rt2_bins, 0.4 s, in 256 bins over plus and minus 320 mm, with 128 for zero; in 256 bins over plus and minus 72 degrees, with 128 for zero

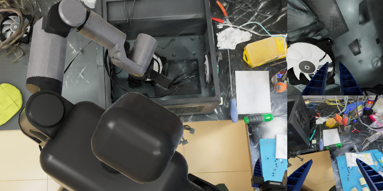R 243 -404 233, 75 33 -57, 39 -92 -1, 102. L 312 121 50, 0 0 -100, -100 -10 0, 24. Camera -12 -81 1459, 19 11 -98, 50 -86 0

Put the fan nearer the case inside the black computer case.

0 128 128 128 128 128 128 0 137 126 182 126 121 129 194
